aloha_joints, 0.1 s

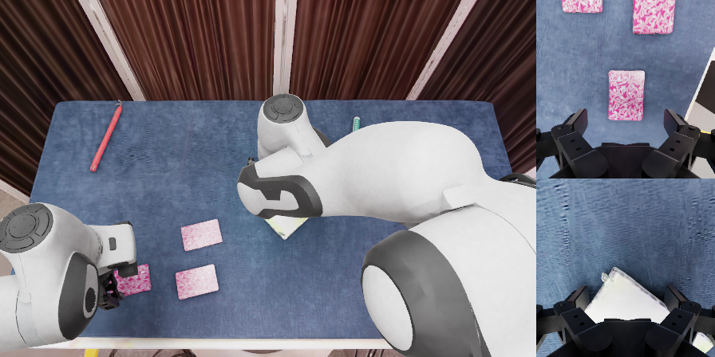R joints 10 36 12 -115 -13 150 -6, 556 -21 7, 0 1 -100, -15 -99 -1, 85. L joints 11 -12 -1 -171 -1 158 39, 315 303 92, 0 0 -100, -96 -26 0, 84. Camera 181 -1 884, 40 0 -91, 1 -100 1
[0.184, -0.214, -0.022, -2.978, -0.009, 2.765, 0.688, 0.99, 0.176, 0.635, 0.210, -2.002, -0.226, 2.623, -0.099, 1.00]

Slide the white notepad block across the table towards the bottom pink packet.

[0.184, -0.214, -0.022, -2.978, -0.009, 2.765, 0.688, 0.99, 0.188, 0.547, 0.201, -2.144, -0.231, 2.665, -0.041, 1.00]
